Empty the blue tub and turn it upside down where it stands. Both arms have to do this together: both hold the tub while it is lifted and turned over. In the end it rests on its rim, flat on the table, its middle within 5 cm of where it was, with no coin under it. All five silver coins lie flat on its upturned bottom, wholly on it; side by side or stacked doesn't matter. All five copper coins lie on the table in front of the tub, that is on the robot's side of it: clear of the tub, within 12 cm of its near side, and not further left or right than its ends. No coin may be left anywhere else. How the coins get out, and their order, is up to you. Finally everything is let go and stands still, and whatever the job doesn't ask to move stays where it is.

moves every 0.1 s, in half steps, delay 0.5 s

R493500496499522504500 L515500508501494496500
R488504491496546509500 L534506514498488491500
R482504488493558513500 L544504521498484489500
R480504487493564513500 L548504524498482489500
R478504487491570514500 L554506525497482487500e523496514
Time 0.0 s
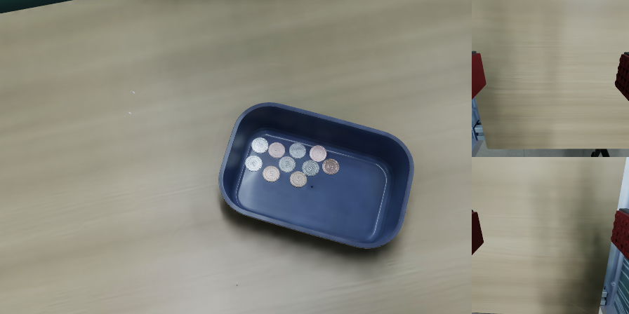C570 R605700335495600504597504526085e627672293 L401702283502600499597498524084e400673239

R477504484488576518500e455510481 L557506528497480487500e522496513
R473506483483582519500e451508480 L557506528497478487500
R474506481479584518500 L563506531495478485500
R472506481476588517500 L568506532493476484500
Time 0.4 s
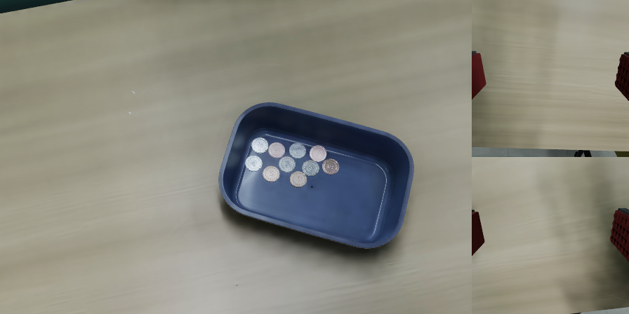C570 R602699333489599503598512485084e620674291 L408702287508600499593493535084e404673241

R470508481473592518500 L570506533493476484500
R468510480469594519500 L572508535494476482500e521496509
R468510480467596519500 L574508536494474482500e513496507
R466508478461596520500e445488479 L572508535492474484500
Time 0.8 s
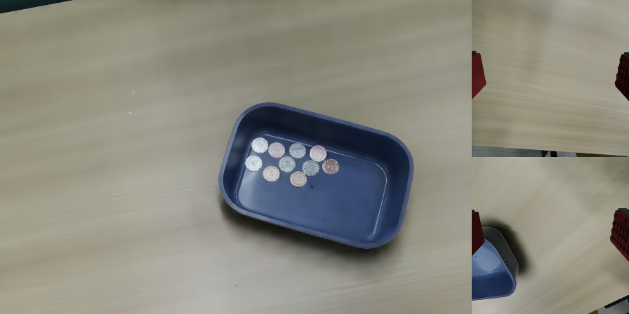C570 R596700330478597502569517430084e608675287 L419703294518598500585485551084e411672244

R466510478456596521500e451486480 L576510536490474483500
R468512480453594518500 L578510537488474481500
R466512478450594519500 L578510537488474481500e513494507
R471514477448590519500 L578510537488474483500e503494505
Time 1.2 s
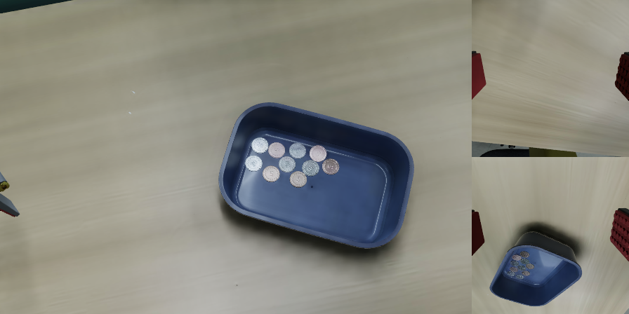C570 R589701327466594501503502400084e595673283 L433704302529596501570478568084e418670248

R472518477444588518500 L572512535488476483500
R472518479441586515500 L572512535486476482500
R472518479439582515500 L574512534486476482500
R474518480439578516500 L572512533486478482500e499492506
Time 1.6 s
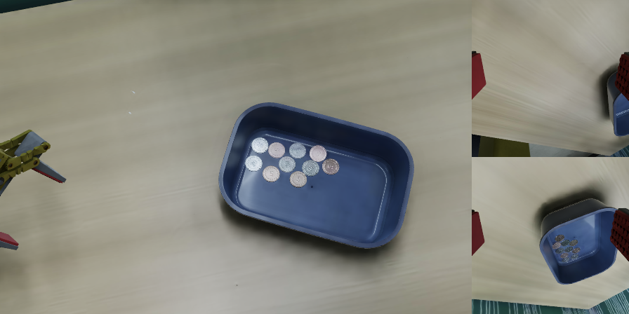C570 R581702323452588500438466429084e588672279 L449705311541591502551476583084e424668250

R476518478439574516500 L571512531484478482500e486492507
R478518480437568514500 L561516529485480486500
R478518480438564512500 L563514527485482484500
R477518482440560511500e514526464 L563512527485482484500e500486510
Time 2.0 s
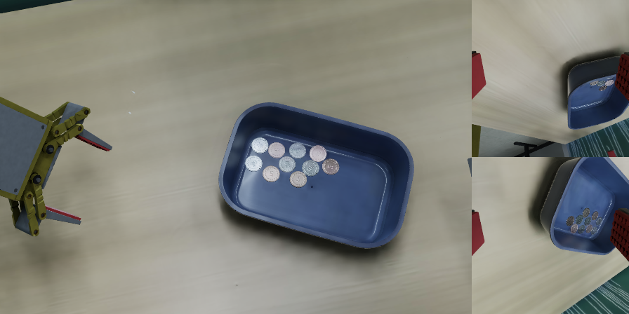C570 R574705320440580499420440501084e589676274 L463707320551586502531479593084e426666252

R480520481442554511500e515526462 L558512526485484486500e489486512
R484518482446548510500 L548514522486486489500
R483518484449544509500 L548510522486486489500
R485516486453538508500e511516472 L545510517488488489500
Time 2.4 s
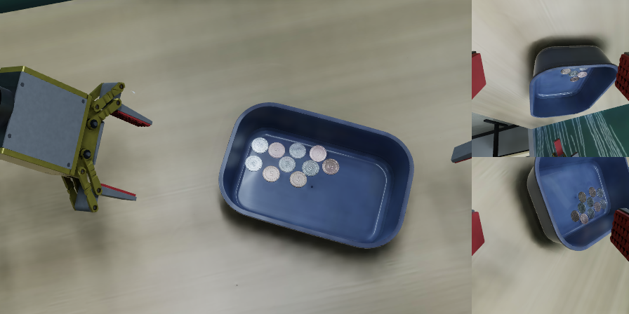C570 R569707317430572498446449567084e590680268 L476709327560580503513486598084e427664254

R489516487457534506500 L542508514490490489500e487484511
R496512491477518503500 L525508506493496494500e482490506
R499506494494504501500 L502508499
R503504497 L505502495
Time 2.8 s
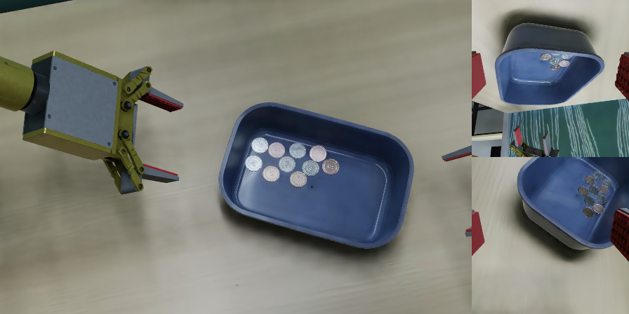C570 R564710315424565498480480596084e591684262 L487711334567574503500495600084e427660257

R503504497 L505504495
R503504497 L505506495
R503504497e508506494 L505504495
R502504499e507506496 L505502497
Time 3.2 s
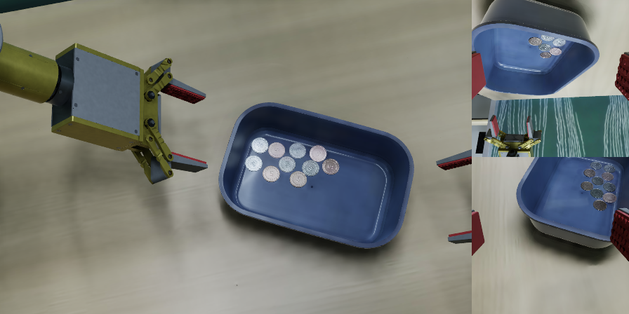C570 R563711313421562497495497600084e592685259 L492711336570571503496499600084e426657258

R502504499
hold
hold
hold
R500520510501520515472 L493530504500496498472
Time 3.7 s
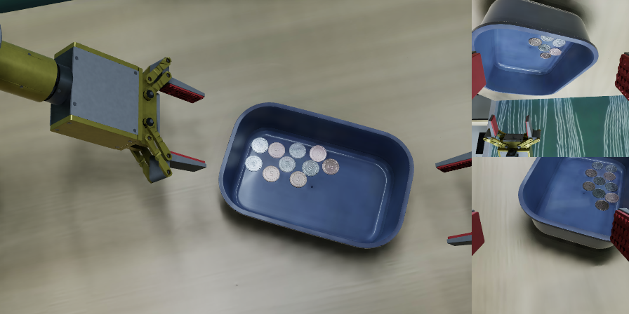C570 R562712313421561497495499600084e592686258 L492711336570571503496499600084e426657258

R499540520503540531472 L484560508501494496472
R503556515502544535479 L489542502499496498479
R499560512502542533500 L494512499e478500499
R495560503501522523506e540520407 L502532499501500494506e474504496
R491562496500504510500 L500564500500498490500
R485542503501500506500 L510560494498498491500
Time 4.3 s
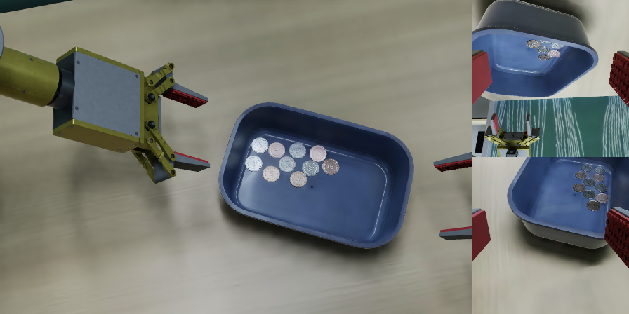C570 R562715316415552510510497599059e594688249 L491717337571570505494499600059e426659258

R481526504e529508480 L520540492499500494500
R483512504e536510476 L520520492
R486508497 L516504493e491508496
R490502500 L511500496e484506496
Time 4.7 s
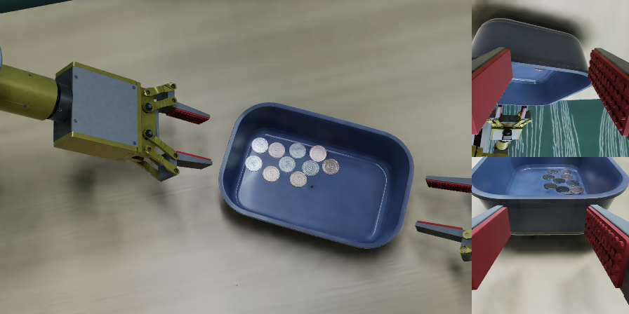C570 R562728318411536528529498596055e600693230 L491725337574567506493499600054e423660257

R493498503e532508485 L502504499
R493500503e544510479 L502502499
R495504497 L505500497
R494500499 L507500497
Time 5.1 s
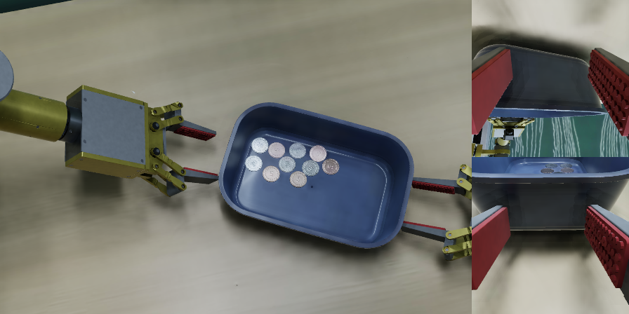C570 R558731320410534528529498596055e605695227 L496730336576564505493500600054e423661256

R494500501e534506487 L507500497
R499500506499494496500e560510508 L504500493e479510493
R503500507496484491500 L503500486e473516485
R505498515497480487500 L501504478
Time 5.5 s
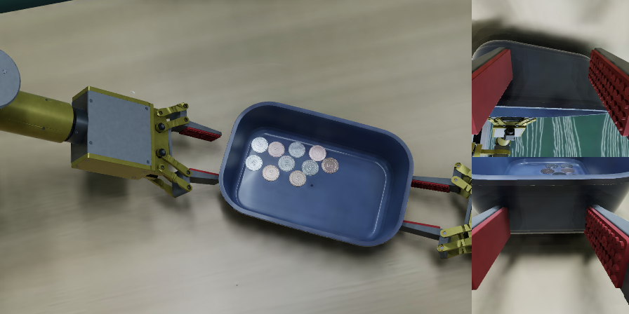C570 R557731320410534528529498596055e611696225 L495730335576565506493499600054e422661256

R505498522499480487500 L504502476
R504498526499478485500e553498580 L505502477
R504498526498476483500e550492586 L505502477
R505498524500476484500 L505502477
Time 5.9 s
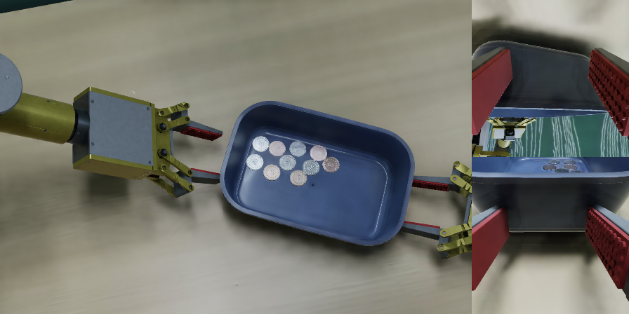C570 R557732321410538523524499597056e618697228 L496731334575565506493499600055e420663254

R502496525501478486500 L507500477e478518480
R499496520500482492500 L507500479e477512484
R498496518501484496500 L504502482
R500498510500492498500 L504500491
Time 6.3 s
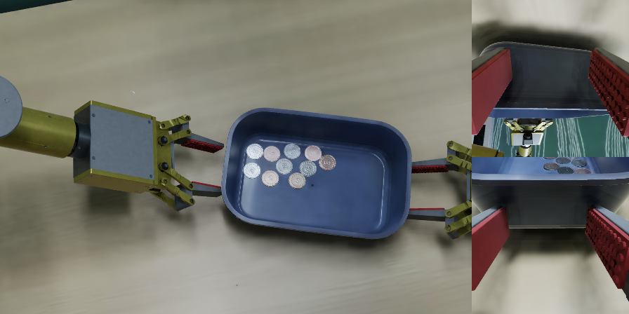C570 R558732325413548507508499600056e626697243 L496731329575565506493499600055e417668250

R499498504
R498492500 L502494500
R498486500 L500486500
R498480500 L500480500
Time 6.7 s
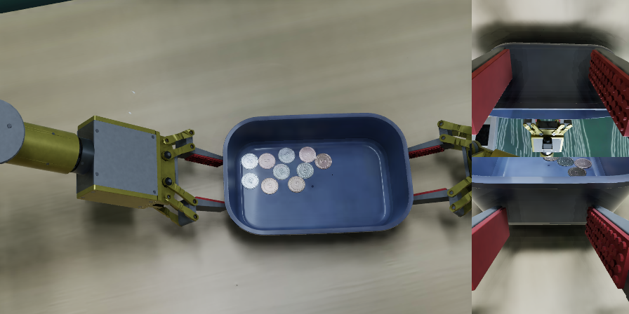C570 R558732329416554495494499600056e631694257 L498731325575565506492500600055e414671247

R498478500 L502478500
R498488500 L502488500
R498496500 Le489496502
Le490496500
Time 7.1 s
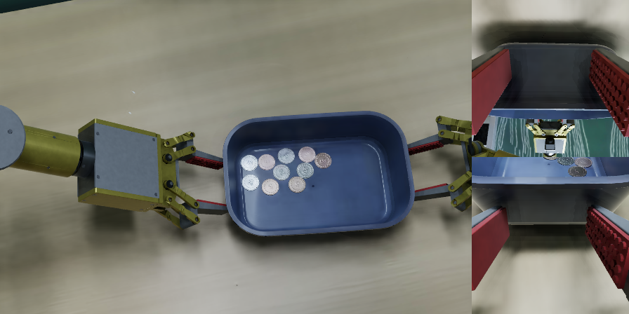C570 R558730330417555494493499600056e631693260 L498730325575565506492500600056e414672246

hold
hold
hold
R499494496505500505500 L503496495507500496500
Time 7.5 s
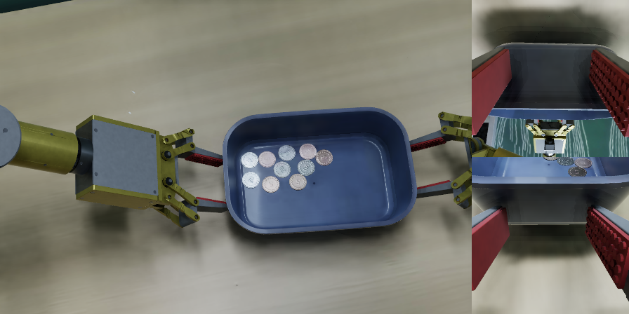C570 R558728330417555494493499600056e631693260 L498728325575565506492501600056e413672246

R498490491510500509500 L507490489512500491500
R499488485518498510500 L505490479521500489500
R498484481524496510500 L504486476528500484500
R498480475533494510500 L504486466536500480500
R496478472538492511500 L503482460540500479500
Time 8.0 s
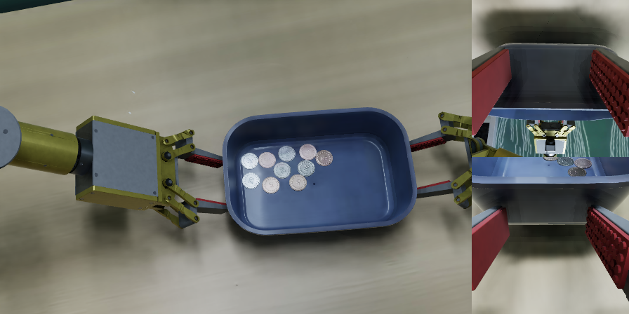C570 R558727330416554496493497600056e631693259 L498726325576564508492498600056e411673244

R494480472542488514500 L501486451546500480500
R490482471545486517500e487508450 L500486449552502479500
R488488471549484520500e486506456 L496490448554506482500
R484488470550482524500 L495494452553506484500
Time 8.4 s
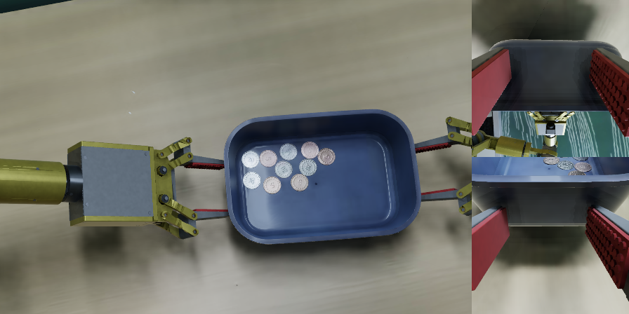C570 R558723327412548503491477597056e631695250 L499723321583552520490478597056e408683230

R485492468547482525500 L494496457552510488500e525516453
R487496468547484525500 L492498463554514490500
R486498472546482525500 L494496472553516494500
R487500474544478523500 L495498478548516497500
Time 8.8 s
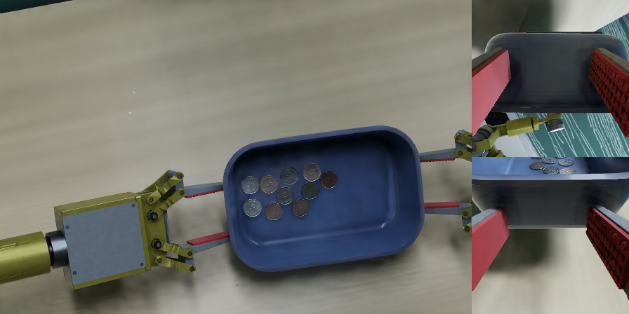C570 R557719322407535509486443581057e631697240 L499720311590529533488443581057e408693209

R490502479542474522500 L496500483547514501500
R492504482540470522500 L497502485545512502500
R494498490533476516500 L501500488534510504500
R497494495526484510500 L503494495528506504500
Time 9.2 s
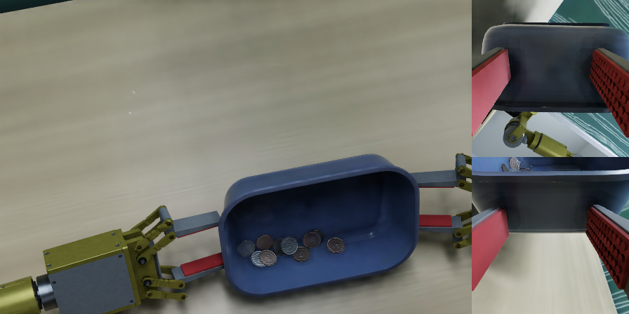C570 R554719315401515504489415552057e631697239 L497719303595509531491416553057e411695202

R499494496514492503500 L503496497514504501500
hold
hold
hold
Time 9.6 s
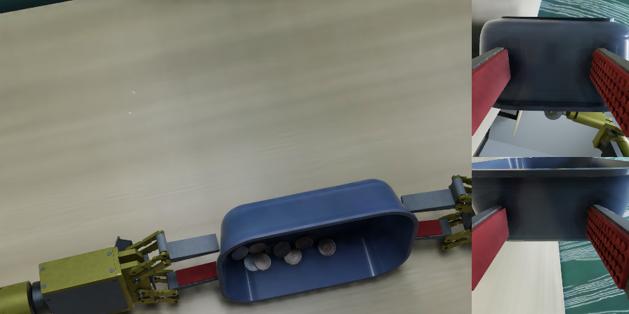C570 R552719310401502487495403522057e634695249 L497720299597502523496403524057e412694207

hold
hold
R499498498507498504500 L502496499508500502500
R499494496515496506500 L503494497516502504500
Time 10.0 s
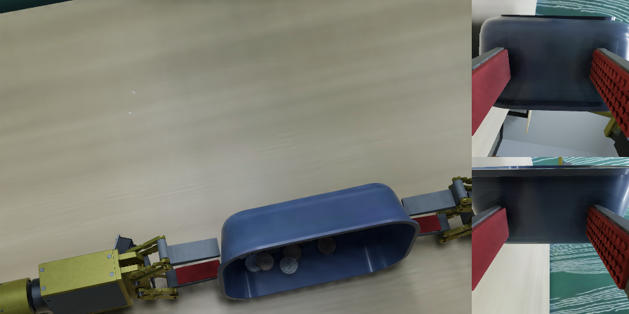C570 R552718310401501484496401516057e634694253 L497719299598501521498402518057e412694208

R499492496519496505500 L503492495520504503500
R499492496522496503500 L503492495522504503500
R499494494521498505500 L503492497523502505500
R499494494521498505500 L503492497523502505500
R499494496521498505500 L503494497522502503500
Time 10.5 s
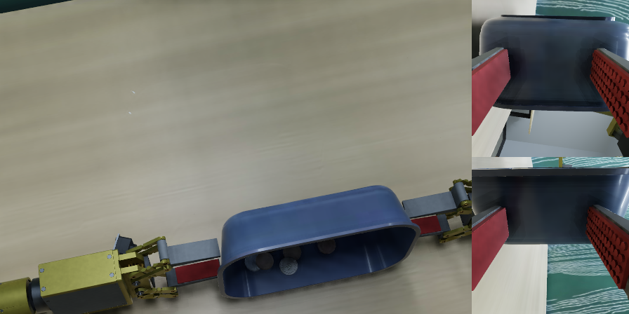C570 R552718310402501483498401510057e634694254 L497719298598502521499401512057e412694208

R499494496521498505500 L501496496522502503500
R499496496522498503500 L503496497521502505500
R499496496522498503500 L502494499521502505500
R499496496525498506500 L502496499525502506500
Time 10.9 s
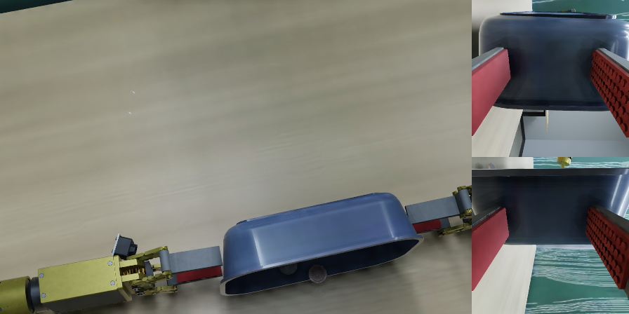C570 R552716309402500481501400493057e634694254 L497717297598502518503400494057e413694209

R499498496529498507500 L503498497530502505500
R497500503534498506500 L501498504534504506500
R496500509538498505500 L500500510537504509500
R491502531546494505500 L494500534544504512500e509488539
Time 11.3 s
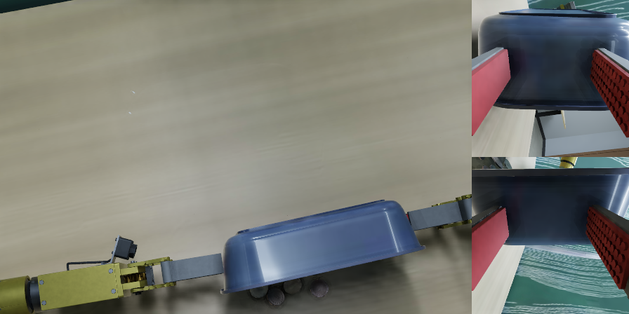C570 R553715308402501479504403476057e634694254 L498717296599502517506403477057e413694209

R486506550552492506500 L490504551550504514500
R479506571553488500500 L487502575552504514500
R476508585554486496500 L483506589552506516500
R478504575544488496500 L486502579540506513500
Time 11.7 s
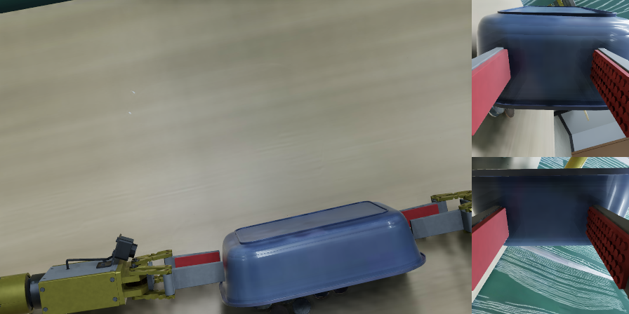C570 R552715308402503478509413452057e634693258 L497717297599503515510412453057e413692213

R482502559530492493500 L489500563526504510500
R491502531515496495500 L496498534513502505500
R496500509 L502494511
R498500501
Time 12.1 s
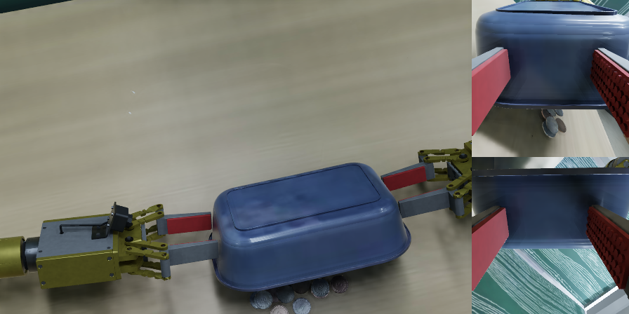C570 R549718322405512472515440421057e633686272 L494719311599509513516440422057e413686227

hold
hold
hold
R500502498507498497500 L502500500508500502500
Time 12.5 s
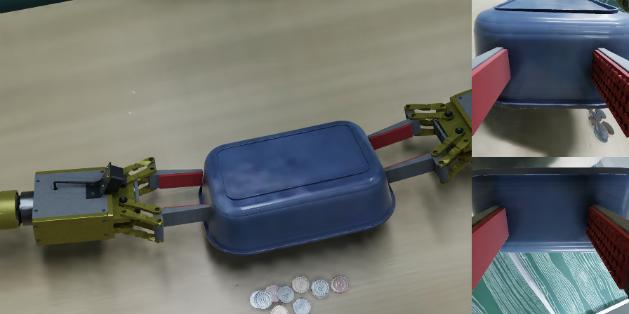C570 R547718330406519471517452414057e632679284 L492719319598512513517451415057e412677240

R500506498515496495500 L504504499515502506500
R502510500527494492500 L509510498522502509500
R506516499533492489500 L511514498530504513500
R509522498538494488500 L513520499531504516500
R513524499540494487500 L516522500533502516500
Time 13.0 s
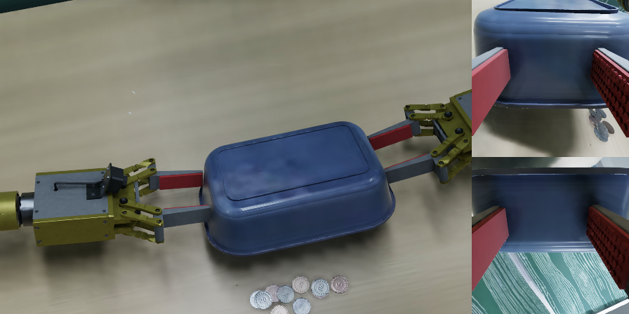C570 R547718330406520471517454413057e632680283 L492719319598513513518453414057e413677239

R513526499536496486500 L517524498531502516500
R511528498532498487500 L517526498528502513500
R509526498527498490500 L513526497522502509500
R507526497520500492500 L511526498517500508500
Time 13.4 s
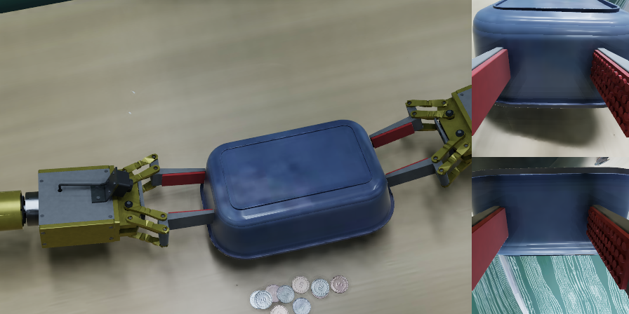C570 R548721330410534473518475405058e633682280 L494722320597520514519474405057e413680236

R502520499509500496500 L508520500507500504500
R499514498 L505514497
R496510499 L502508499
R496508499 L502506499
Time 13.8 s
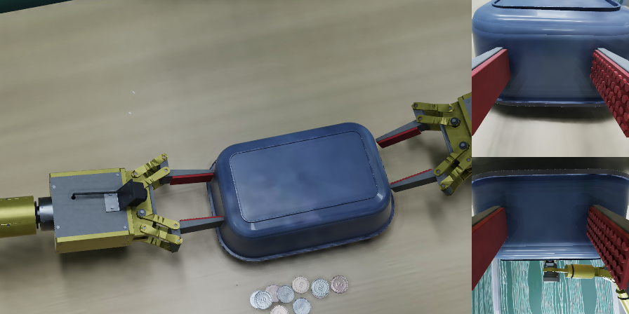C570 R552728330415549482520497402058e635686273 L496728320595526518520497402057e415683232

R504504501 L496504499e485496501
R508502502 L490502498e482498500
R520502503 L479502493
R530500505 L471500493
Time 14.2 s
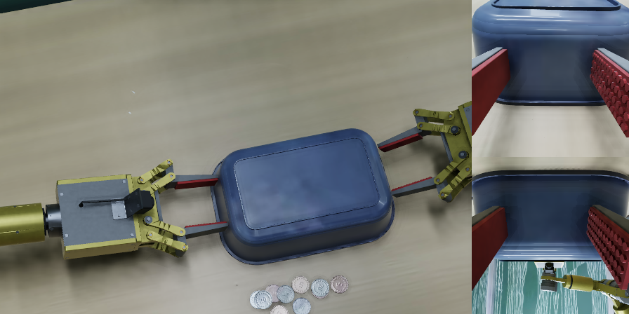C570 R552730330416551484520502402058e636688270 L497731320594527519520500402057e416684231

R519500505 L480500497
R506500501 L494502499
hold
hold
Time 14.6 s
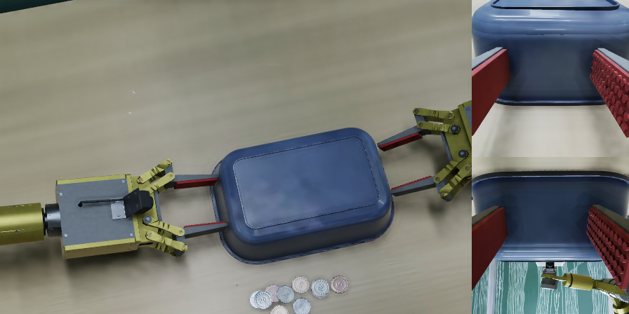C570 R553731330415550483520501402057e636688271 L496731319595526518519500402057e414684231

hold
hold
R511474498506500473500 L490478500498500510500
R521448499513498444500 L481456495497498522500
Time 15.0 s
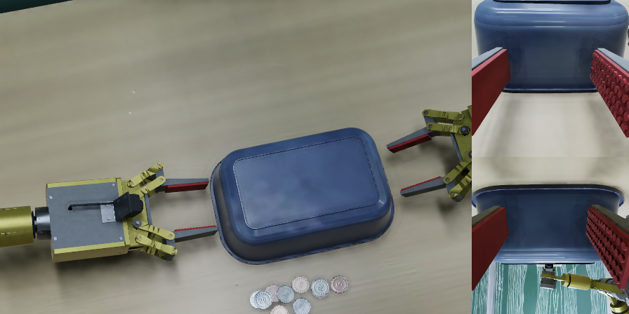C570 R556731330415551483520501402057e638687272 L494731318595526518519500402057e411684230

R497444470518496430500 L471448493496498536500
R474450443520496425500 L463450493492498543500
R448460416518492432500 L457456498493498548500
R434468404516492440500e360478535 L456462502493498550500
R420480395513494452500e347482512 L477478503498500528500
R405486389511494462500 L495490503503502507500
R425494408510494467500
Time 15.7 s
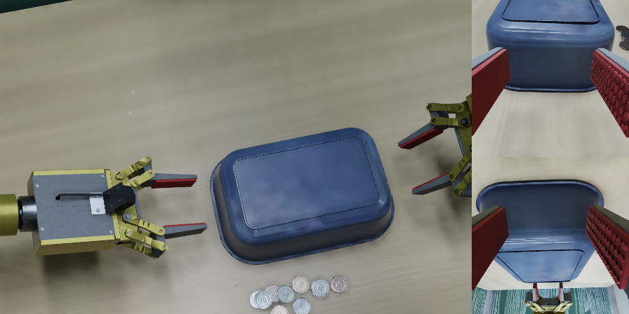C570 R557722323452587489520499402057e631684277 L488721317585549518522498402057e405684227

R439494428506496475500
R468496462503498488500
R488496489
hold
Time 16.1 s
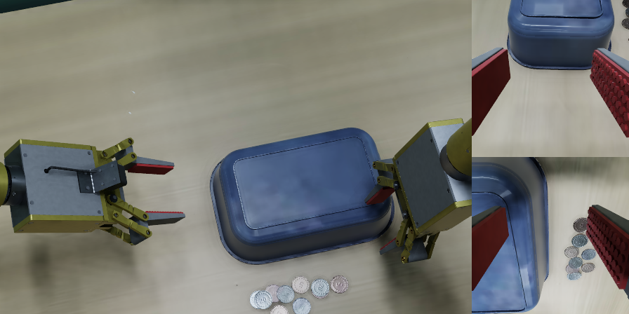C570 R542719302489599497522499402057e606680282 L482715318573566517523501403057e400679233

hold
hold
R474512496500506500495
R450524493500510502495
